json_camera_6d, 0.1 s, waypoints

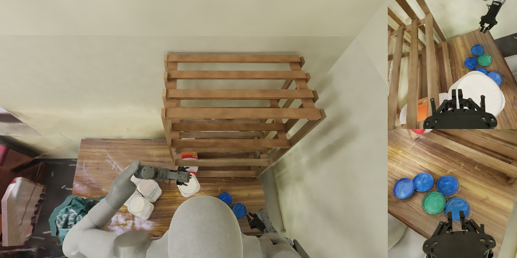R 319 499 1147, -43 -21 88, 82 -50 29, 15. L -25 238 1001, 73 23 64, -10 97 -23, 4. Camera 1412, 1 -49 -87
{"right": {"position": [0.319, 0.499, 1.147], "rotation": [-0.378, -0.842, -0.385, 0.818, -0.498, 0.288], "gripper": 0.015}, "left": {"position": [-0.025, 0.238, 1.001], "rotation": [0.675, -0.108, -0.730, -0.096, 0.968, -0.232], "gripper": 0.004}}

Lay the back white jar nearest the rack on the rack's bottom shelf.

{"right": {"position": [0.319, 0.499, 1.147], "rotation": [-0.364, -0.846, -0.389, 0.826, -0.486, 0.285], "gripper": 0.015}, "left": {"position": [0.012, 0.244, 1.013], "rotation": [0.667, -0.099, -0.738, -0.107, 0.968, -0.227], "gripper": 0.000}}
